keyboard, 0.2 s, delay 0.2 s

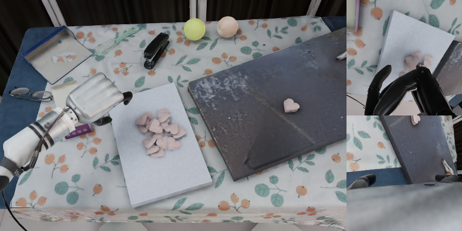R 445 599 285, -42 74 52, 12 -53 84, 97, tips -17 71 142, -22 155 140, -27 82 85, -45 82 84, -55 84 62. L -183 643 398, 38 92 2, 75 -32 58, 46, tips 31 88 123, 48 127 134, 39 81 78, 58 80 75, 65 81 53. Camera 740, -6 86 51, 100 7 0

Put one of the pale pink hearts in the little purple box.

R> x1 L> d9 f4 w4 e1 j1 x4
